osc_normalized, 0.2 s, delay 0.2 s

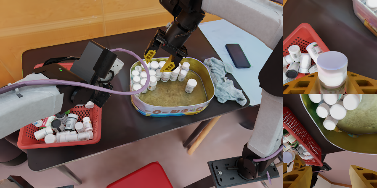R 316 -72 177, -19 47 -86, -47 -81 -34, 45. L 288 107 136, 59 -14 -80, -60 -73 -31, 29. Camera -59 78 640, 50 -16 -85, -17 -98 8

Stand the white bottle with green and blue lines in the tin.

[0.000, 0.060, 0.019, 0.042, 0.022, -0.032, 0.04, 0.002, -0.072, 0.005, 0.001, -0.066, -0.058, 0.69]
